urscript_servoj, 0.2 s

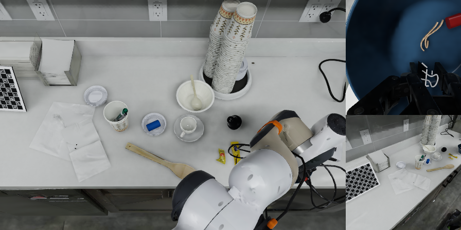R joints -35 40 -16 -88 15 128 7, 468 -531 18, 1 0 -100, 89 45 0, 29. Camera 122 -73 1075, 46 -1 -89, 0 -100 1
servoj([-0.6183, 0.6956, -0.2841, -1.5385, 0.2549, 2.2415, 0.1184])
rq_move(170)

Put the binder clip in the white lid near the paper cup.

servoj([-0.6170, 0.6944, -0.2852, -1.5405, 0.2542, 2.2357, 0.1209])
rq_move(167)
